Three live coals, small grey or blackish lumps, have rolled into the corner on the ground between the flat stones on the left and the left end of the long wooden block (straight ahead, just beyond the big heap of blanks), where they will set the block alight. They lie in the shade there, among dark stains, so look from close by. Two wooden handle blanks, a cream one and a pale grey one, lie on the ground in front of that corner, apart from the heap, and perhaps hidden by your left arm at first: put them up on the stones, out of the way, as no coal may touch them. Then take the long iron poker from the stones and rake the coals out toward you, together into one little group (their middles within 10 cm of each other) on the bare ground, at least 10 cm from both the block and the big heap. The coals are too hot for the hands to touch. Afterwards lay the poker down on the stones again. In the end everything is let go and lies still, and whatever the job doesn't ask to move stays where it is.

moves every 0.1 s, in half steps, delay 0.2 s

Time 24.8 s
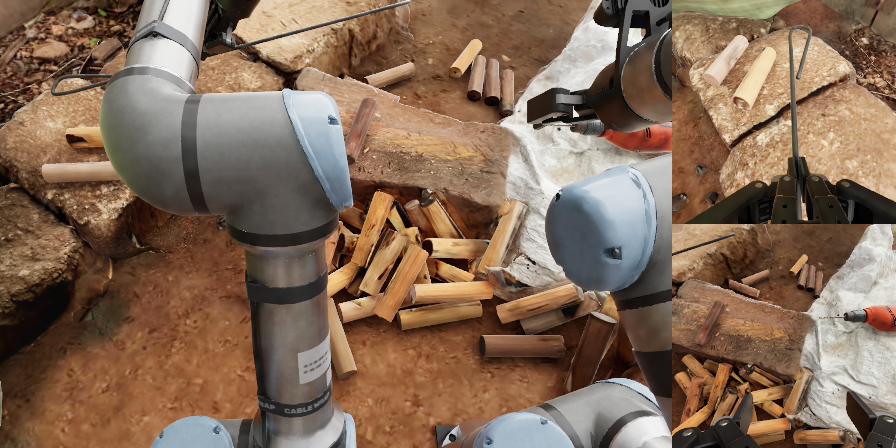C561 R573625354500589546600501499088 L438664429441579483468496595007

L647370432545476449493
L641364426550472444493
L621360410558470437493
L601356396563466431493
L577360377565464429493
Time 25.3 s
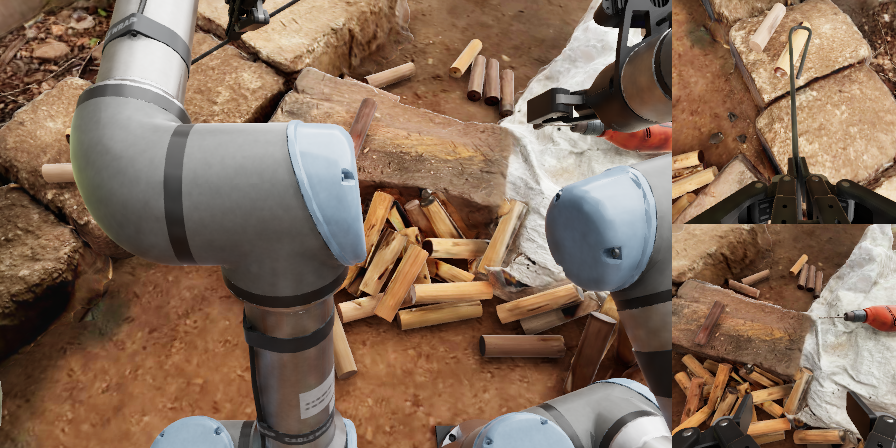C561 R573625354500589546600501499088 L459644419464593497454486588007

L561368361566464426493
L533398356568464426493
L510426352568464426493
L473476362567464428493
L444518373565466431493
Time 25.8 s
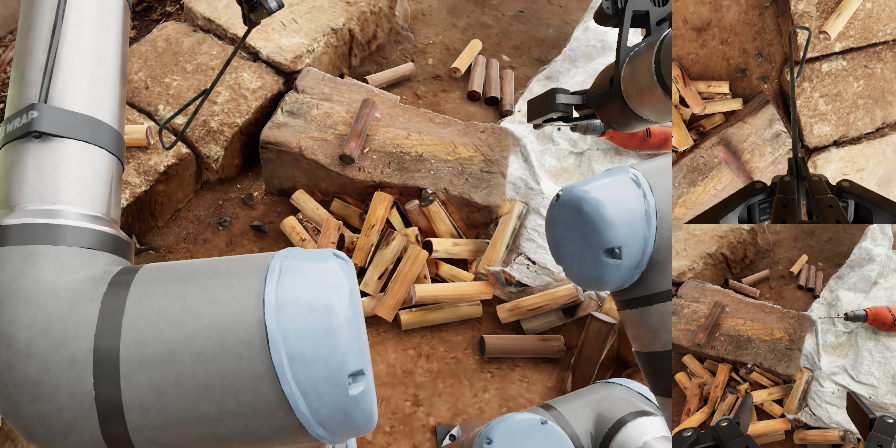C561 R573625354500589546600501499088 L468624399499596527432480570007

L415568386563466433493
L394604395561468435493
L391632405558470439493
L392648411554472444493
L412648427545476455493
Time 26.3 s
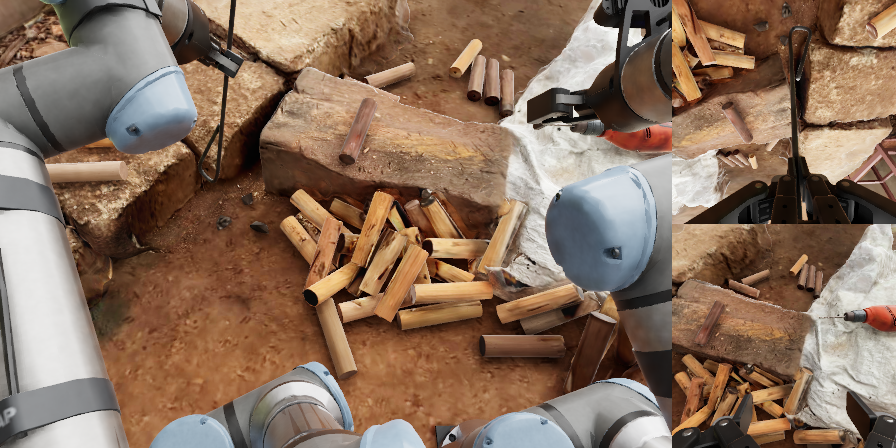C561 R573625354500589546600501499088 L457631380524578558415489551007

L429646443536480464493
L454608463526486477493
L471572477515490486493
L485540488509494493493
L493520495
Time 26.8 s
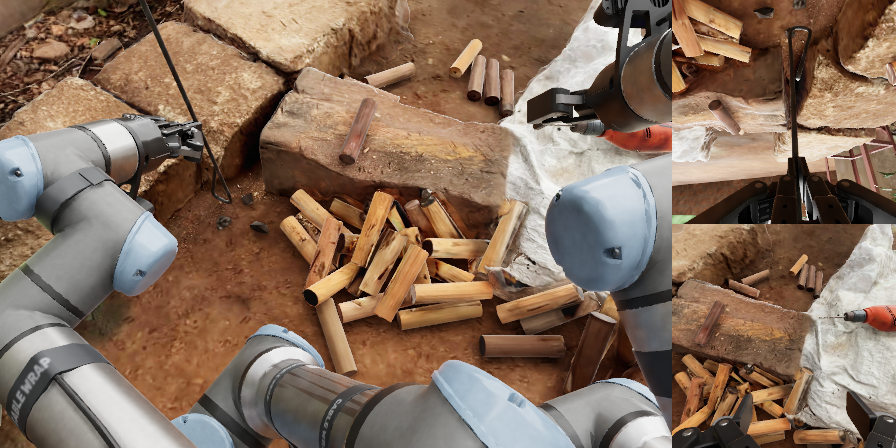C561 R573625354500589546600501499088 L446651371531559574408498540007

L498510498
L500506500
hold
hold
hold
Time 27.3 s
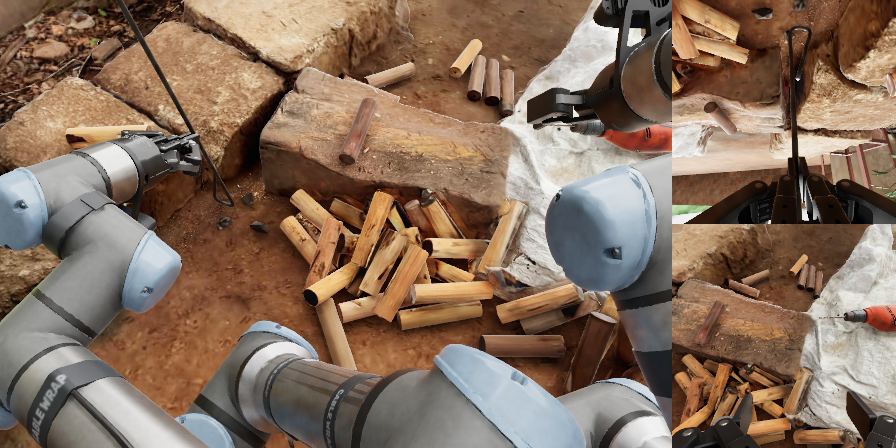C561 R573625354500589546600501499088 L445654370531557576408498539007

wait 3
L500512504496502500493
L503524508494502501493
L501534508494502501493
L501540508
L502534504
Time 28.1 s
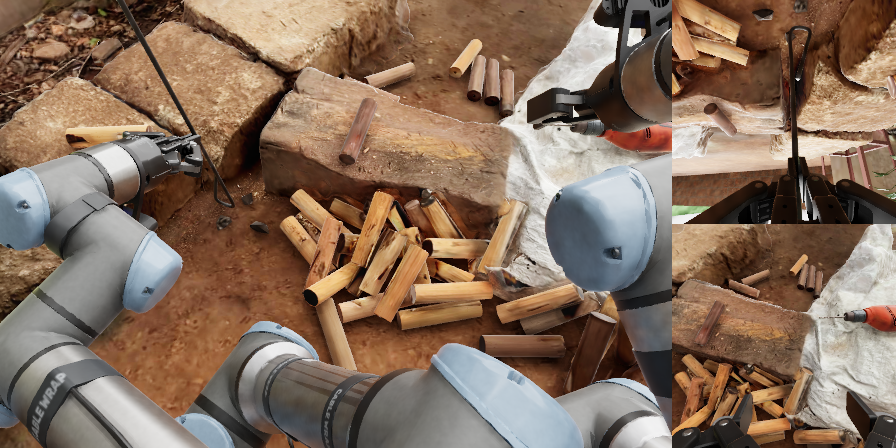C561 R573625354500589546600501499088 L445655371531558575408499539007

L502524502
L502514500
L500508500
L500506500
hold
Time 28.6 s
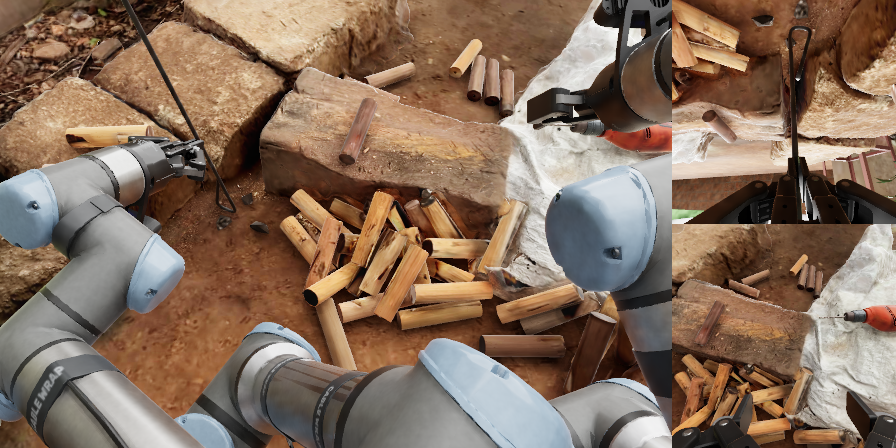C561 R573625354500589546600501499088 L445659372531559574408499540007

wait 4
L500500500
L500502500
L500504500
L500506500
L500508500
L500508500
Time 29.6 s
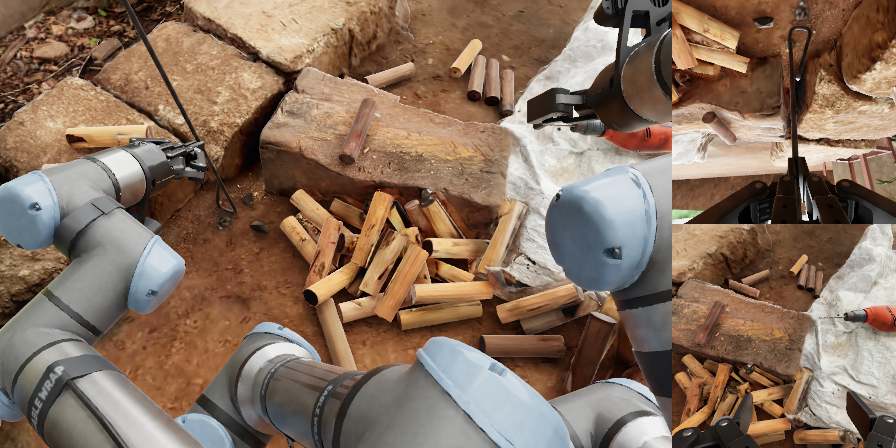C561 R573625354500589546600501499088 L445660372532559574408499540007

L500508500
L500508500
L500508500
L500508500
L500508500
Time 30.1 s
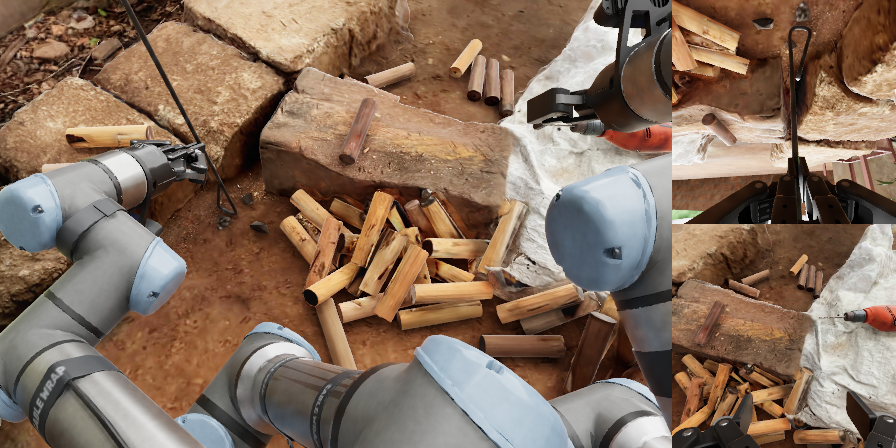C561 R573625354500589546600501499088 L445661372531559574408499540007

L500508500
L500508500
L500506500
L500506500
L500506500
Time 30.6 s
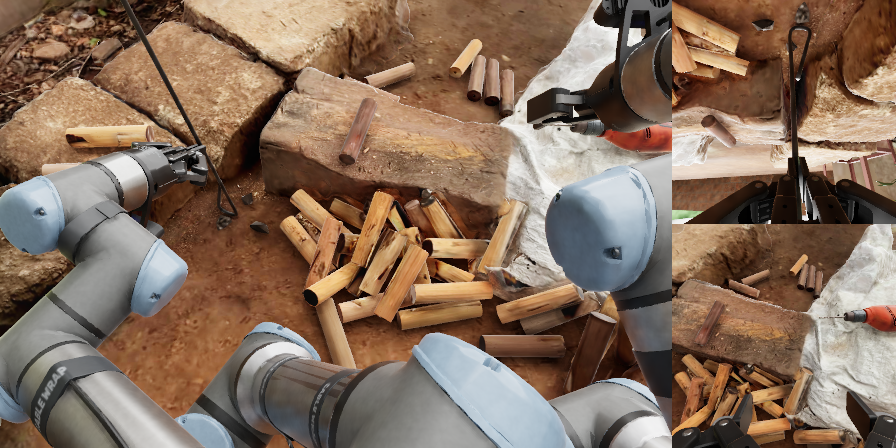C561 R573625354500589546600501499088 L445662371531559574408499540007

L500500500
hold
L500498500
L500496498
L500494498
L500494500
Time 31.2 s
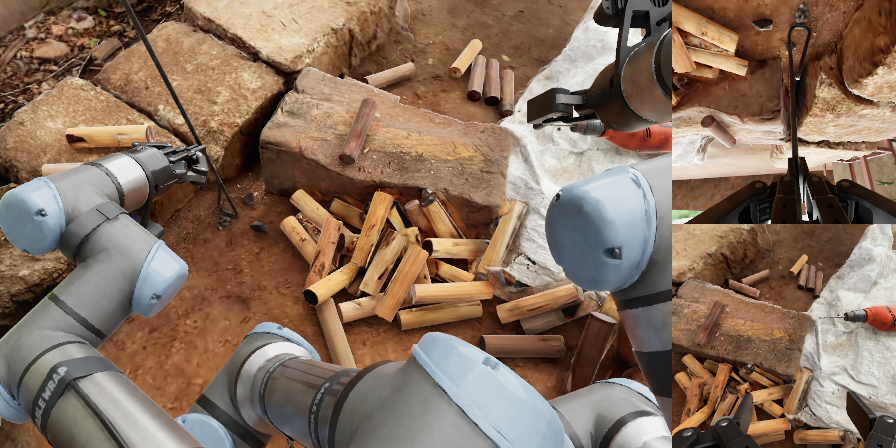C561 R573625354500589546600501499088 L445662372531559574408499540007

L500494500
L498494500
L495498489
L491500477
L483500458498500502493
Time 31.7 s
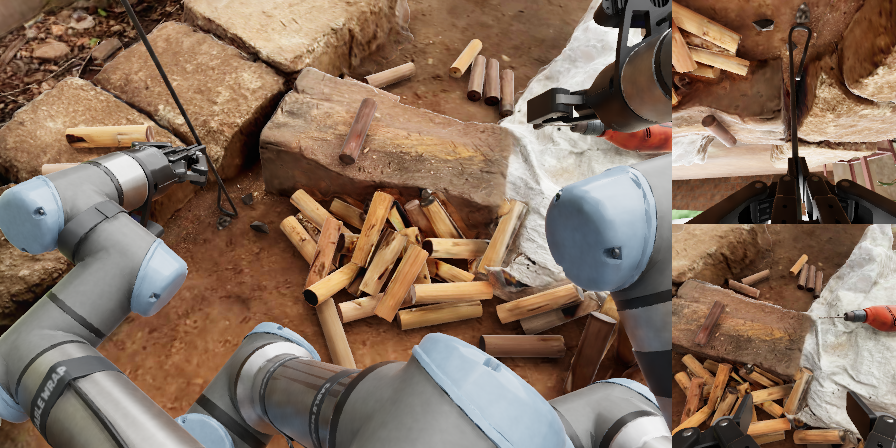C561 R573625354500589546600501499088 L445662371532559574408500540007

L477500440496500502493
L472498427
L469496419494500503493
L468494413494500503493
L468492411494500503493
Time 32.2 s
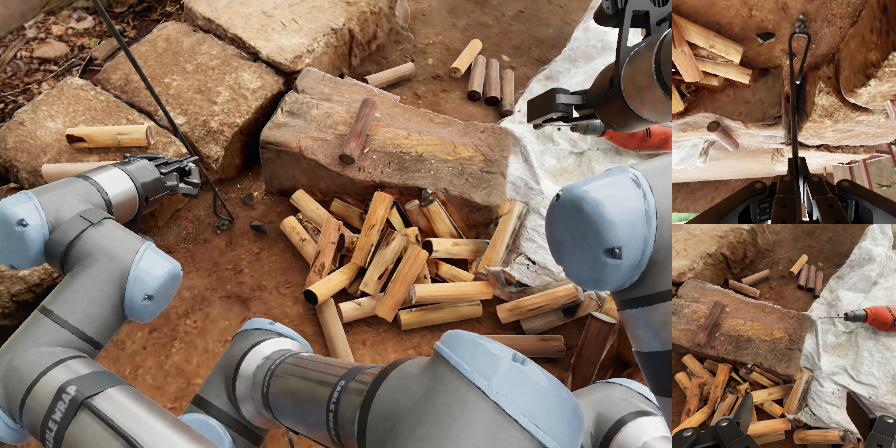C561 R573625354500589546600501499088 L442662363531561573408499540007

L470492411494500503493
L470490411494500503493
L470490411494500503493
L470490413494500503493
L473490422
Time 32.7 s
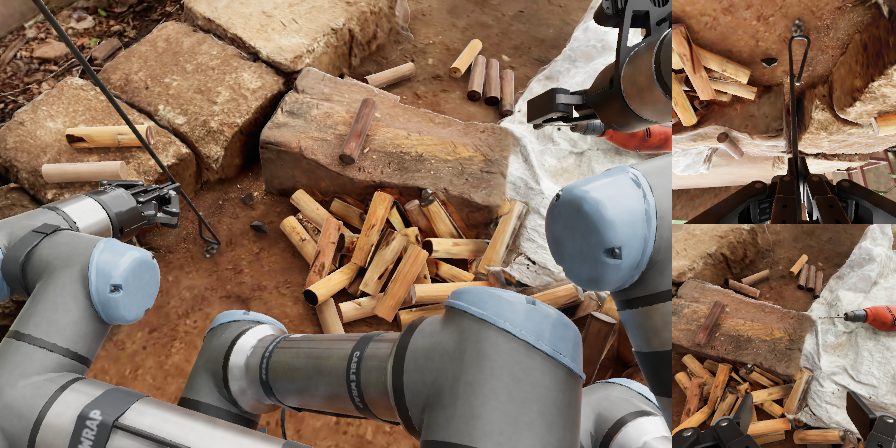C561 R573625354500589546600501499088 L437661350530564571408499540007

L479490434496500500493
L490468463
L499446490
L513428525
L522418554
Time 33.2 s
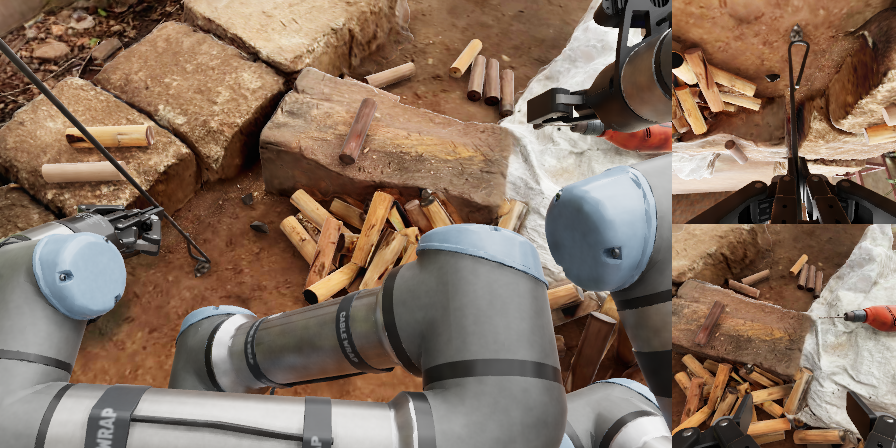C561 R573625354500589546600501499088 L434659341530566569408500540007

L540432590500504500493
L553450619
L568472642502508502493
L580490658504510500493
L586506662504510500493
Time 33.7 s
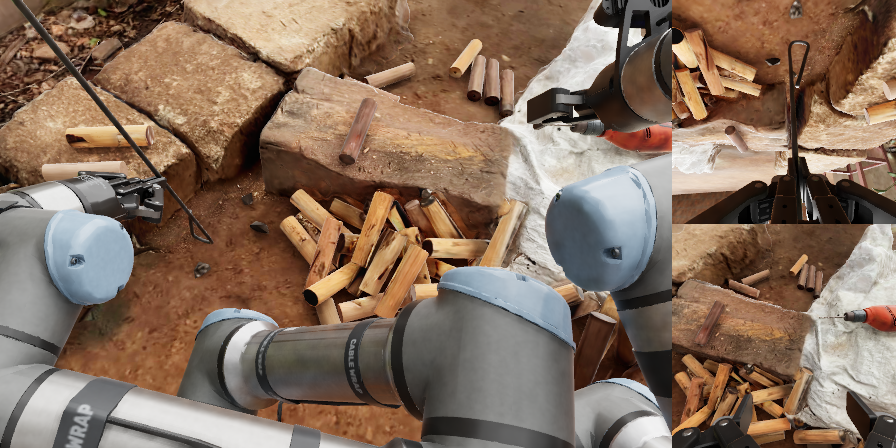C561 R573625354500589546600501499088 L438649352530566568409499541007

L588514661504510500493
L575532635504508500493
L562548608502506500493
L542542572
L527532543
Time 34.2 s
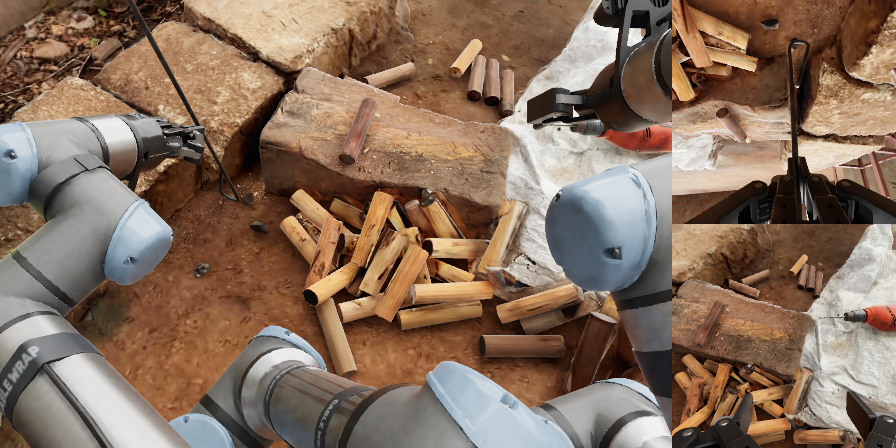C561 R573625354500589546600501499088 L449651374534565568411498546007

L515520523
L507512511
L504506504
L502504502
hold
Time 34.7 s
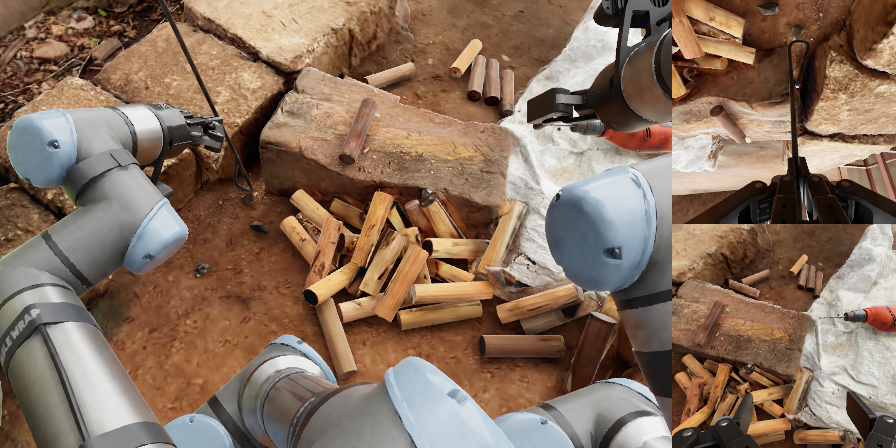C561 R573625354500589546600501499088 L453655380534565568411498546007

hold
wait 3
L503510506504506500493
L505520511506512501493
L508532515506516501493
L508540517508518501493
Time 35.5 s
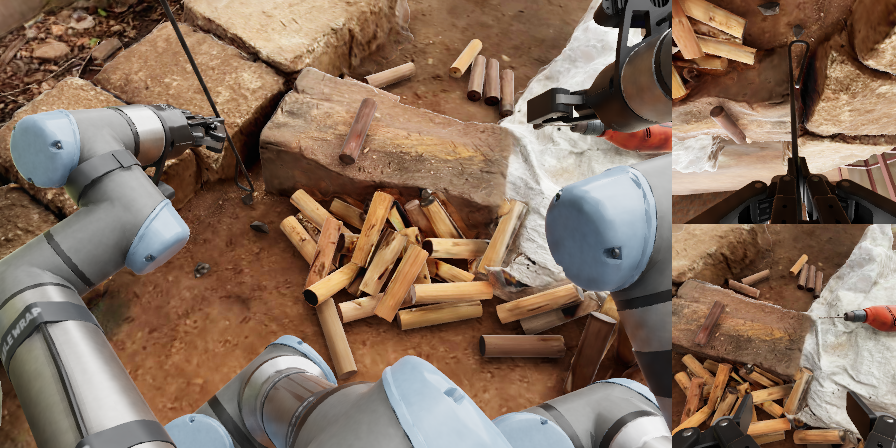C561 R573625354500589546600501499088 L453656380535565567412498548007

L505542513506514499493
L505542510504510500493
L503536506
L502530504
L495522489
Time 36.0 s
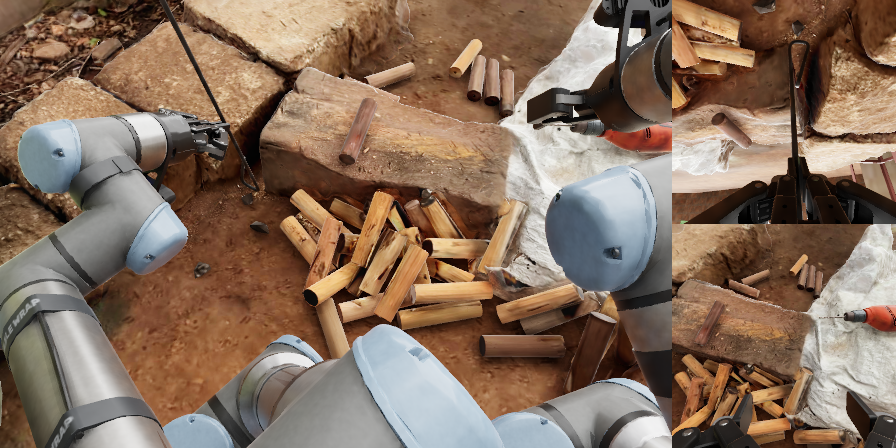C561 R573625354500589546600501499088 L454662382540563567416497554007

L489514475
L479508452498500502493
L469500435
L463498421496500502493
L460496412494500503493
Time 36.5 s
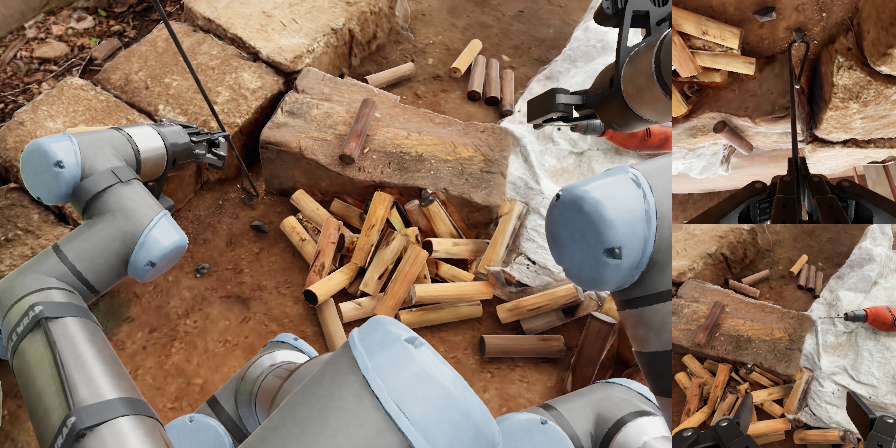C561 R573625354500589546600501499088 L452665378540563566416496554007

L458494408
L458494406494500503493
L458494406
L458492406494500503493
L458492406
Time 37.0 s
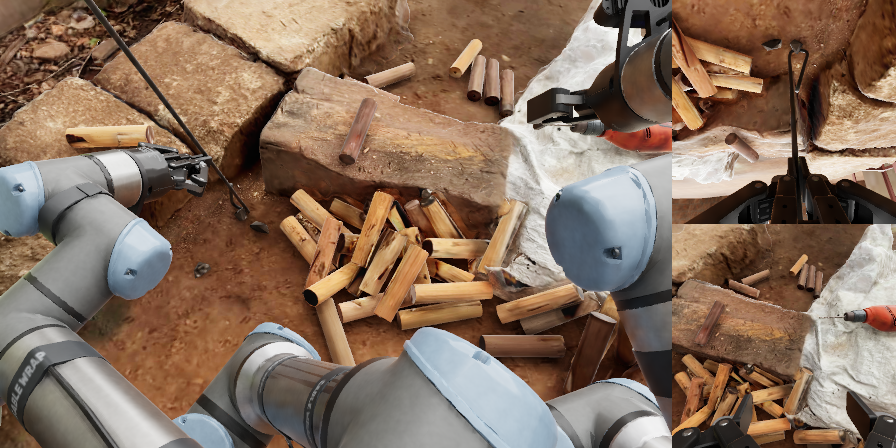C561 R573625354500589546600501499088 L446664365539566564416497554007

L457490404494500503493
L457490404
L459488404496500502493
L465488415
L468490427496500502493
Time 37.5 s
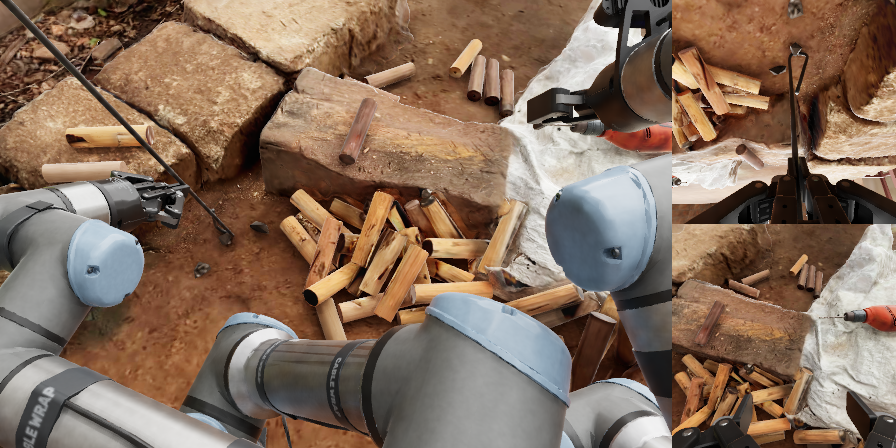C561 R573625354500589546600501499088 L439664351539568562416498555007

L483468458
L495446487
L516428516498502502493
L532416539500506504493
L565432561499518506493
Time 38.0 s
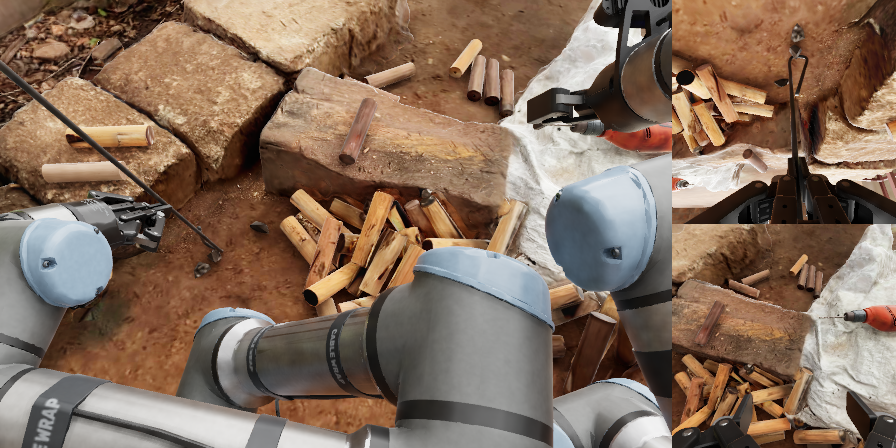C561 R573625354500589546600501499088 L436659343538569561416498555007

L591448577499530510493
L612474584499540512493
L626494587499546512493
L611520574499542512493
L593540560499534510493
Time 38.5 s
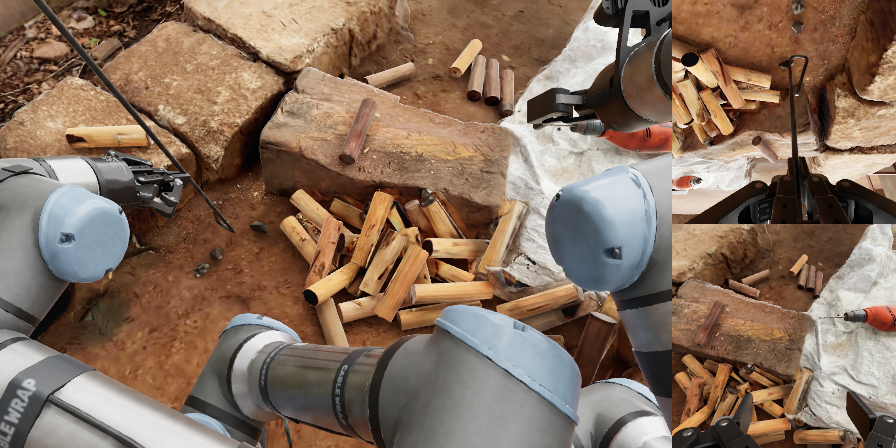C561 R573625354500589546600501499088 L448651353543572555424495565007

L563538539499524506493
L539530524500514504493
L521518512500508502493
L511510505
L504504504
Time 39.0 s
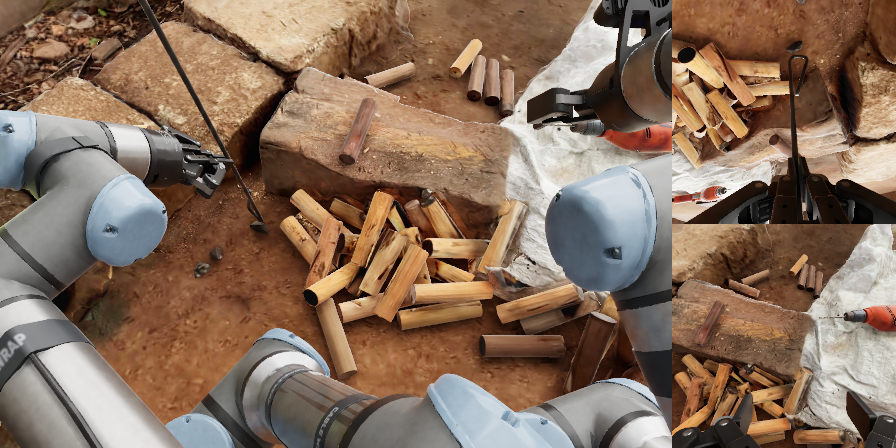C561 R573625354500589546600501499088 L459656360547573549435492575007

hold
hold
hold
hold
hold
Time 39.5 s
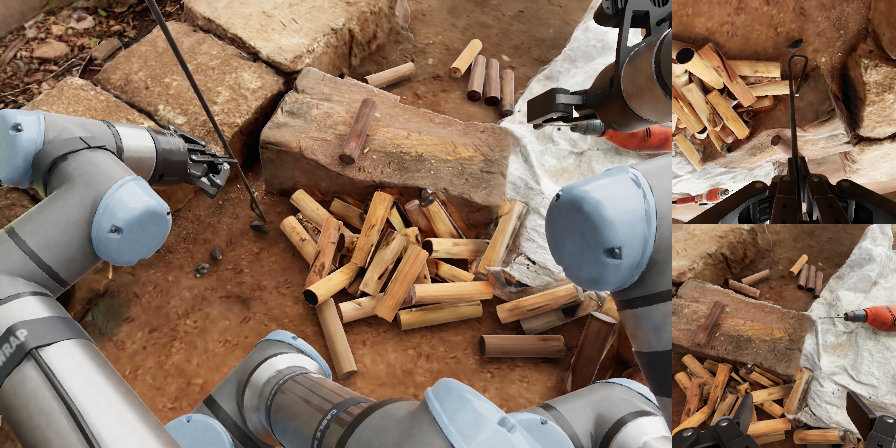C561 R573625354500589546600501499088 L460657361548574548436492576007

L503516506502492496493
L507532511501486492493
L507546513501486492493
L507552513501486492493
L507550509501490494493
L505544506502494496493
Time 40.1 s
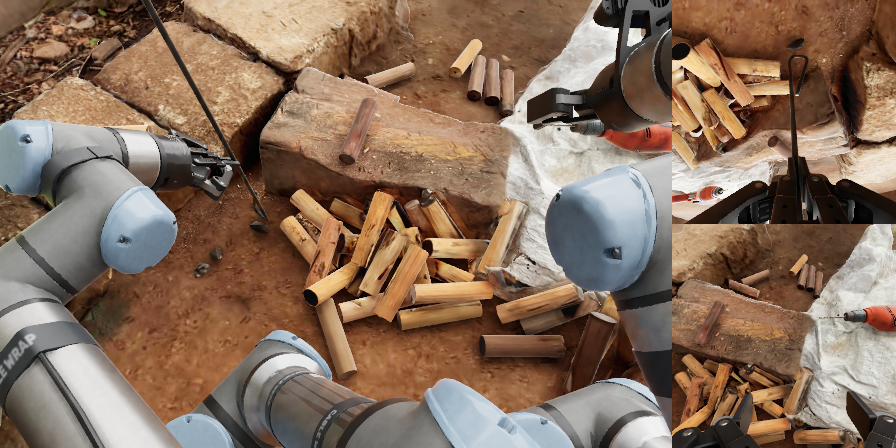C561 R573625354500589546600501499088 L460660362547572551432494573007

L497532490
L487522475500498500493
L473510455498500502493
L465502435496500502493
L457498422494500503493
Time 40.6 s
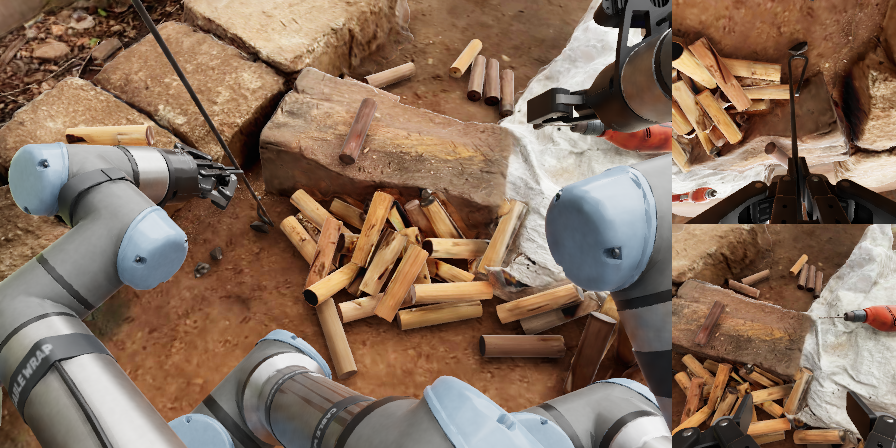C561 R573625354500589546600501499088 L460666361547571552430494571007

L453494415494500503493
L450490411494500503493
L450488409494500503493
L450486407494500503493
L450486407494500505493
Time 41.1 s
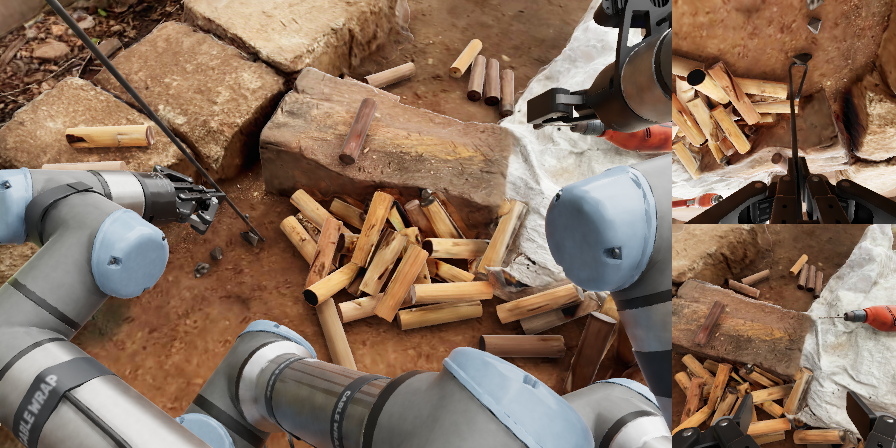C561 R573625354500589546600501499088 L453666349546573550430496571007

L450486407494500505493
L450486407494500505493
L457486418
L462488428
L479466458
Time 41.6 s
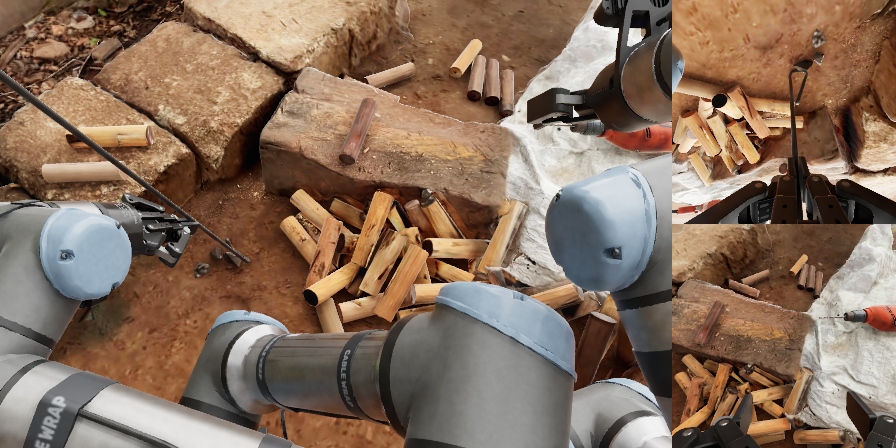C561 R573625354500589546600501499088 L445664335544576547430496571007

L494444485
L510414515
L522392538
L532370555
L537354566
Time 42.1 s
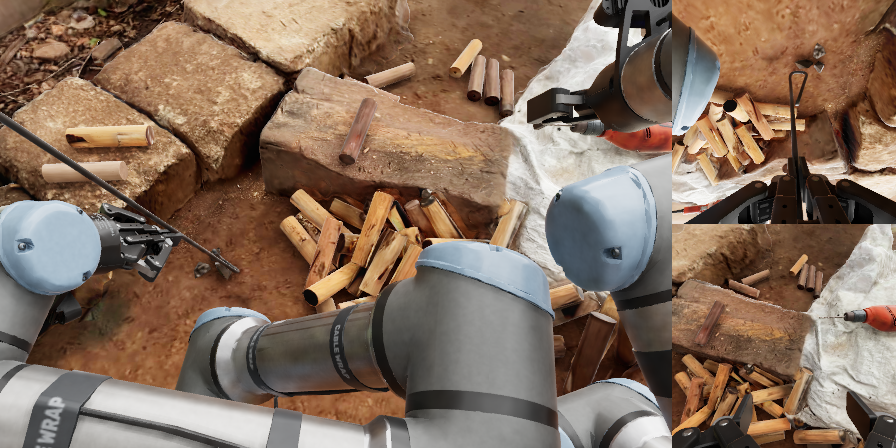C561 R573625354500589546600501499088 L443656331544577547430496571007

L532384553
L524418538
L515452523
L507476511
L503488506
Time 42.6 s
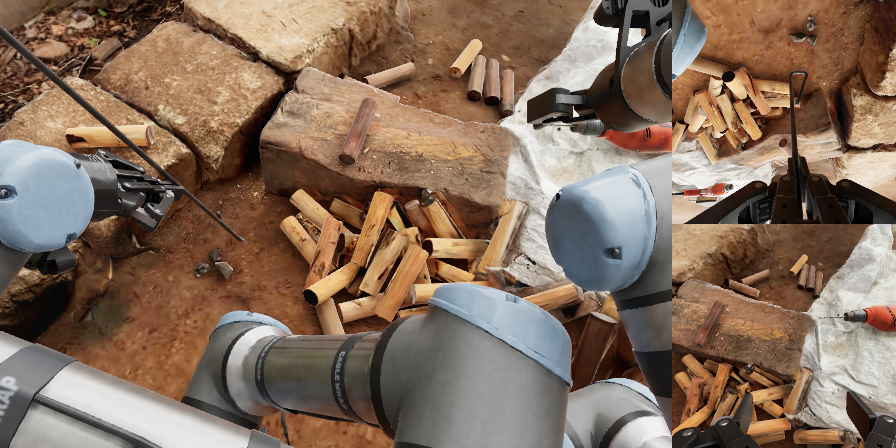C561 R573625354500589546600501499088 L447640339544577547430497571007

L500494502
hold
hold
L500504498
L500504498
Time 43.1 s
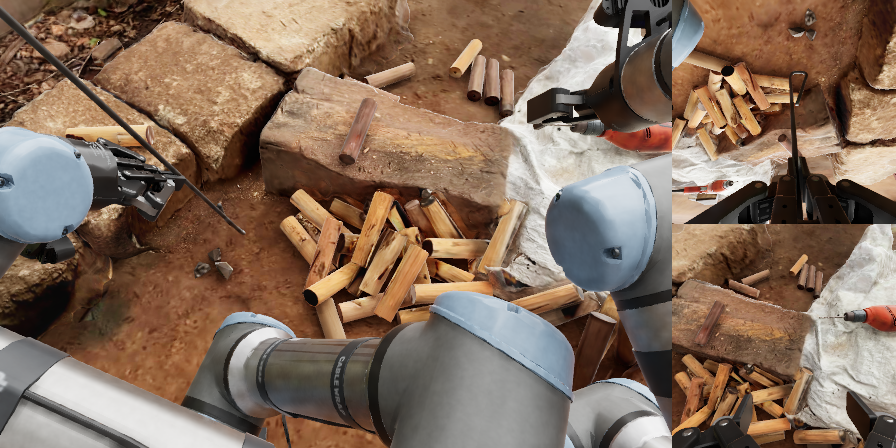C561 R573625354500589546600501499088 L448638340544577547430496571007

L500504498
L500504498
hold
hold
hold
hold
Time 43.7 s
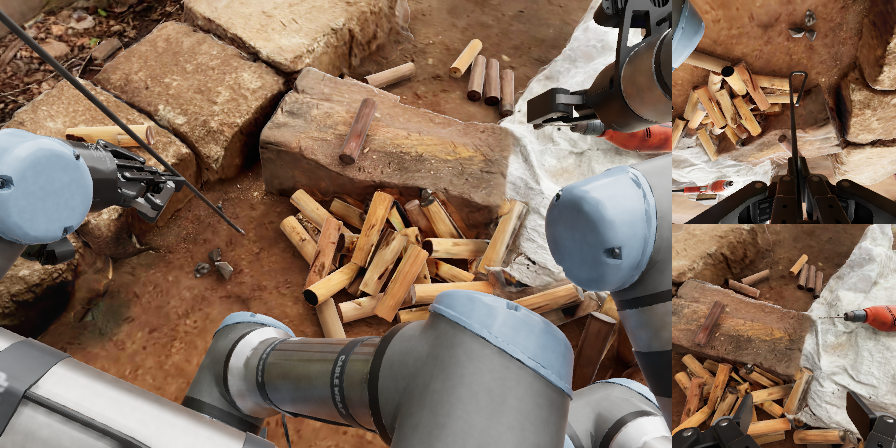C561 R573625354500589546600501499088 L448638340544577547430496571007

hold
L534456516490504517493
L570414533480506536493
L602382547472510553493
L623364559467512564493
L621372575467512568493
L612384590469512568493
L581414616471510566493
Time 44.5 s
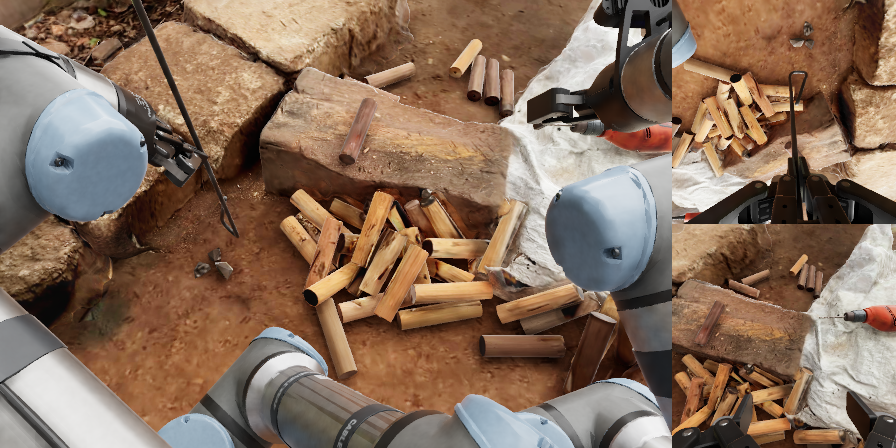C561 R573625354500589546600501499088 L460625344528591532436493576007

L555442637473510563493
L521476659472510561493
L495500676472510559493
L474522684472512557493
L460536687472512555493
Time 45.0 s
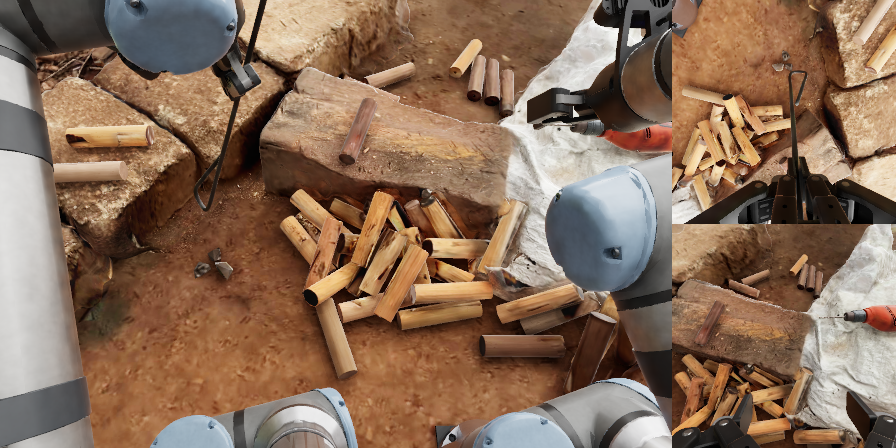C561 R573625354500589546600501499088 L468615363497599515444486581007

L450548685472512555493
L441558683472512555493
L433568676472510553493
L424578671473510551493
L413590662475508545493
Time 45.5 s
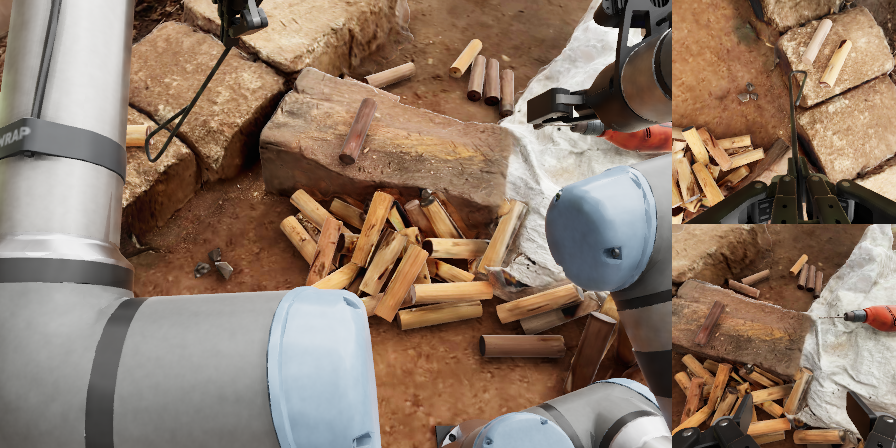C561 R573625354500589546600501499088 L461622390469595502453483587007

L404598653476508541493
L395608646480508536493
L387614641482508534493
L378618638483506532493
L374622634483506530493
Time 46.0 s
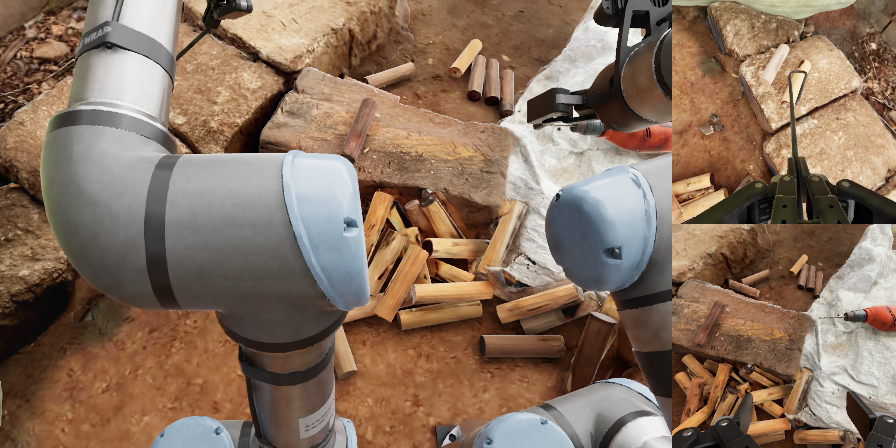C561 R573625354500589546600501499088 L447636414448585492461485591007

L377622628485504528493
L382622619487504526493
L401620603488504521493
L419616589490504517493
L449614568493502511493
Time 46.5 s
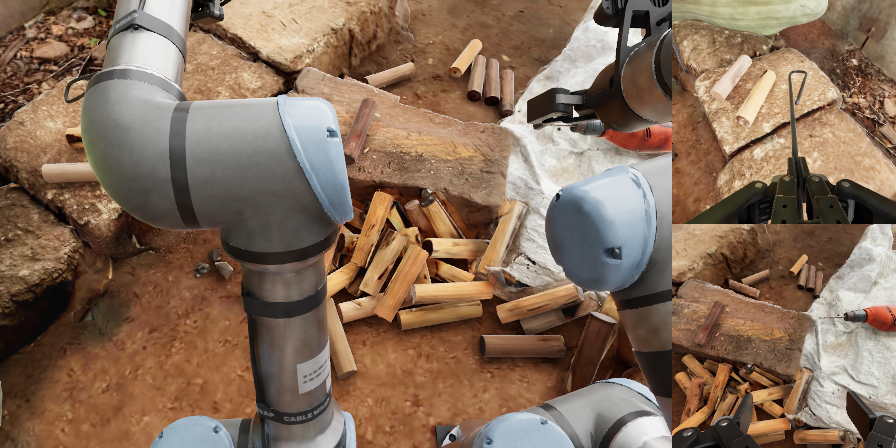C561 R573625354500589546600501499088 L429654433436576487465486593007

L473614551497502506493
L496616535
L511618525
L518618516
L521614512
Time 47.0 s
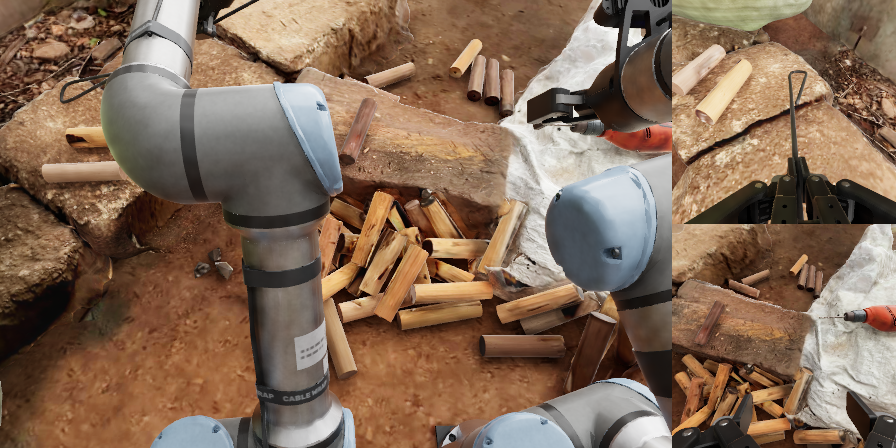C561 R573625354500589546600501499088 L423671442432572486467487593007

L519602508
L517590506
L512564503
L508544503
L506526501
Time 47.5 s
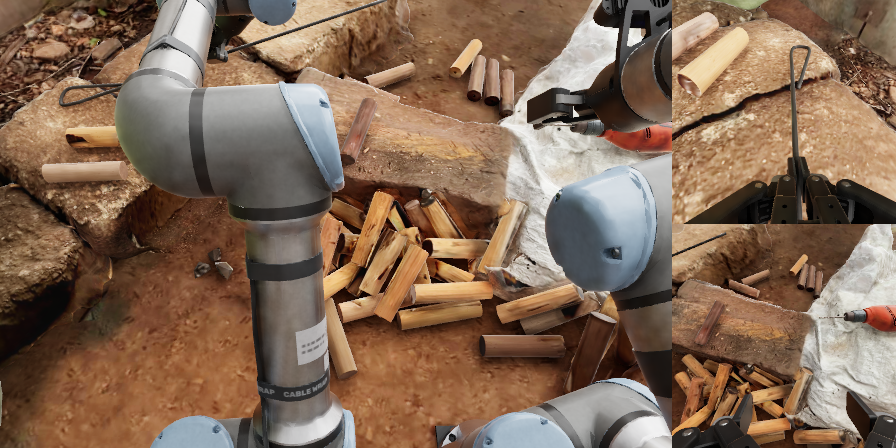C561 R573625354500589546600501499088 L425686443432572486467487594007

L504516502
L504510502
L504506502
L502504502
L502502500
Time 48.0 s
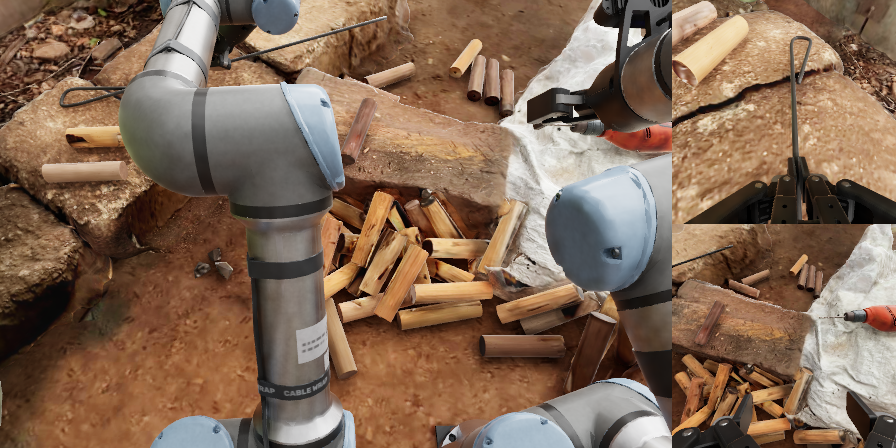C561 R573625354500589546600501499088 L426688443432572486467487594007

hold
hold
hold
L500498500500500500523
L498498500500500500523
L504474498500500500523
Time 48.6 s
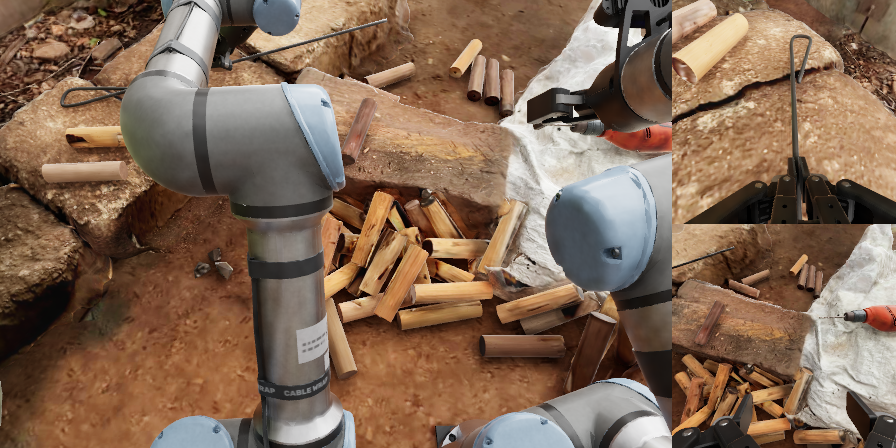C561 R573625354500589546600501499088 L426689443432572486467487594007

L508452495500500498523
L516424478501498492512
L520400462502496486500
L525384437503494475500
L527374417505492469500
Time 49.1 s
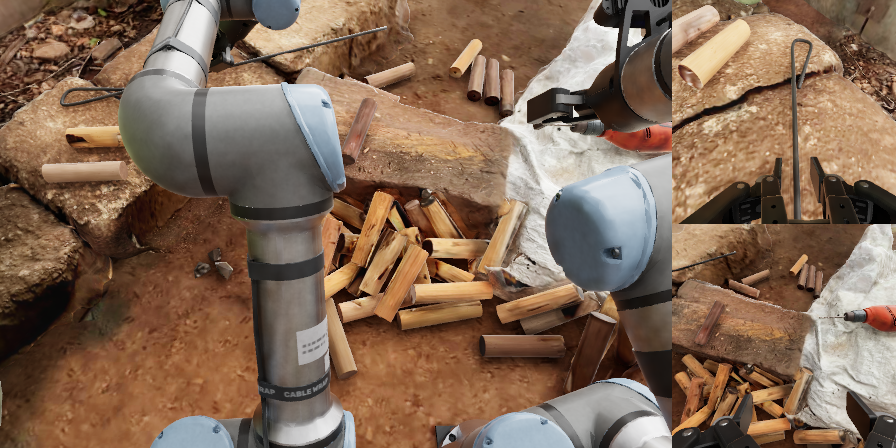C561 R573625354500589546600501499088 L428683442434573486467488594030

L529366396504492463500
L531364382503490457500
L524394405503492468500
L517426432501494476500
L508458461502496486500
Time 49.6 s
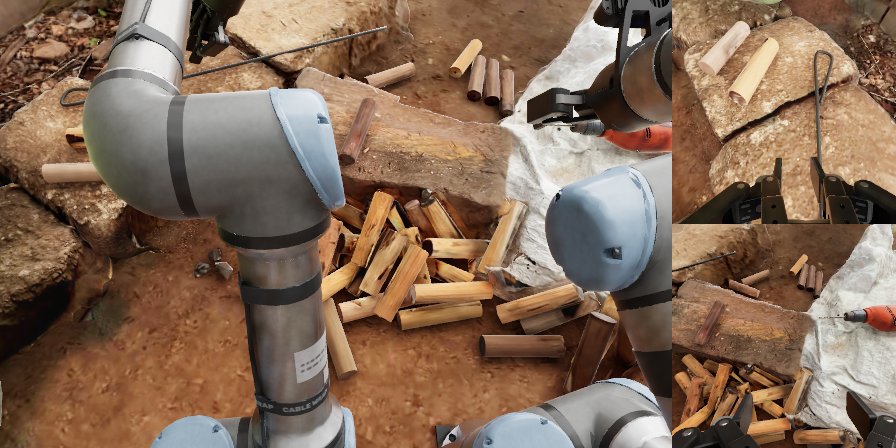C561 R573625354500589546600501499088 L432664428448584485461493592030

L504478479501498494500
L501488490
L499494494
L498496496
hold
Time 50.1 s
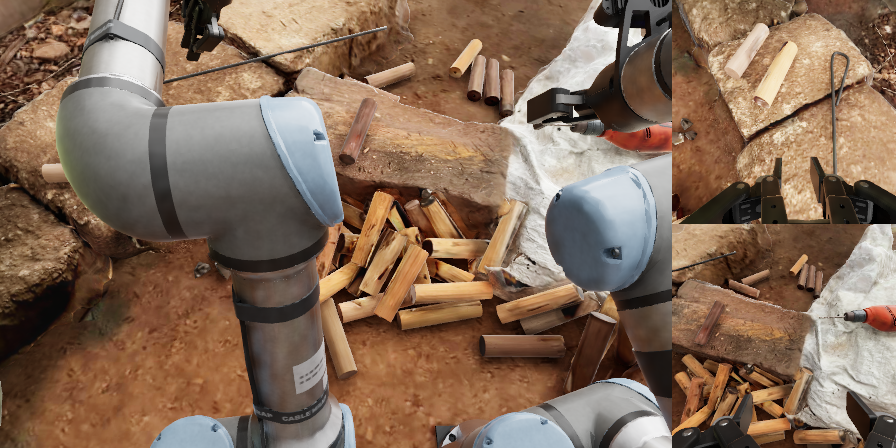C561 R573625354500589546600501499088 L433659423453587485459494591030

hold
hold
hold
hold
hold
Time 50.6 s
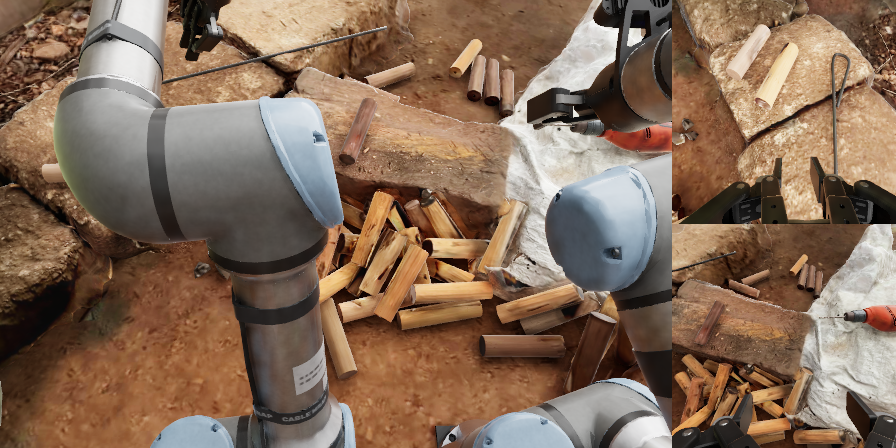C561 R573625354500589546600501499088 L433659423453587485459494591030

hold
hold
hold
hold
hold
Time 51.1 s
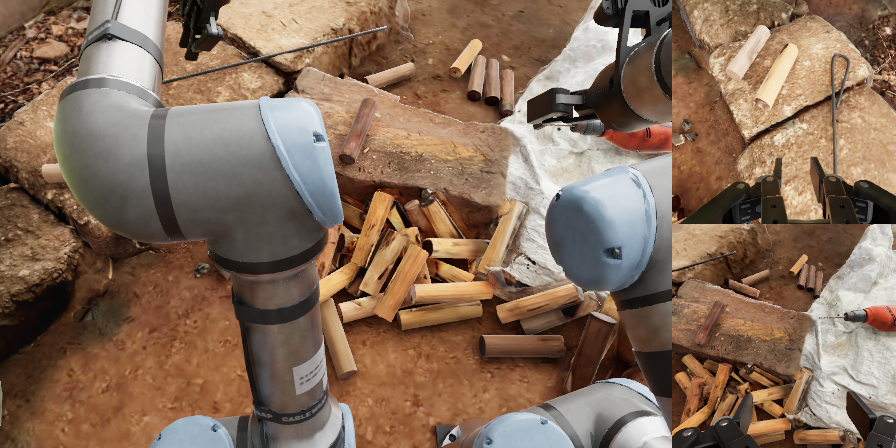C561 R573625354500589546600501499088 L433659423453587485459494591030

hold
hold
hold
hold
hold
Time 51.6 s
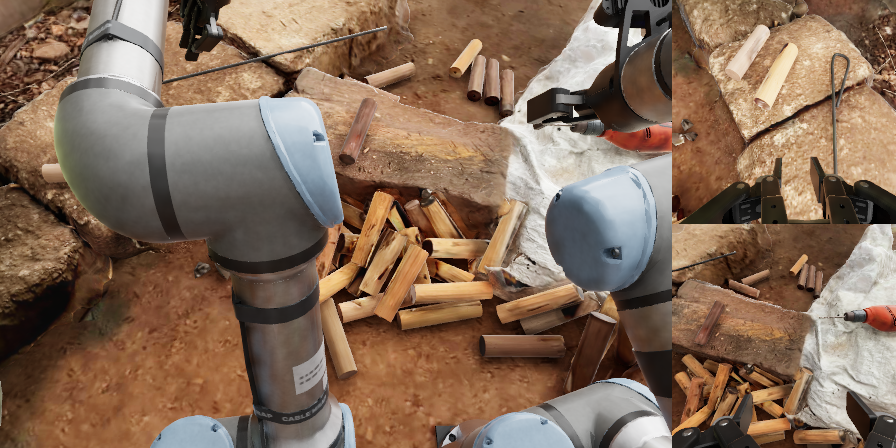C561 R573625354500589546600501499088 L433659423453587485459494591030

done
